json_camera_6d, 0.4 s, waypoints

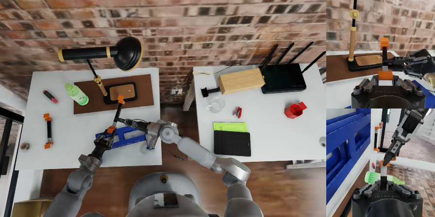R -245 58 1059, -95 -24 21, -17 -19 -97, 16. L -265 105 1047, 33 -73 60, 94 25 -22, 30. Camera 1148, 0 -31 -95
{"right": {"position": [-0.245, 0.058, 1.059], "rotation": [-0.272, 0.952, -0.137, -0.170, -0.188, -0.967], "gripper": 0.016}, "left": {"position": [-0.265, 0.105, 1.047], "rotation": [-0.010, -0.637, -0.771, 0.945, 0.246, -0.216], "gripper": 0.030}}

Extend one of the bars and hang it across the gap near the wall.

{"right": {"position": [-0.247, 0.059, 1.058], "rotation": [-0.272, 0.952, -0.138, -0.170, -0.188, -0.967], "gripper": 0.000}, "left": {"position": [-0.275, 0.140, 1.043], "rotation": [-0.010, -0.638, -0.770, 0.945, 0.246, -0.216], "gripper": 0.000}}
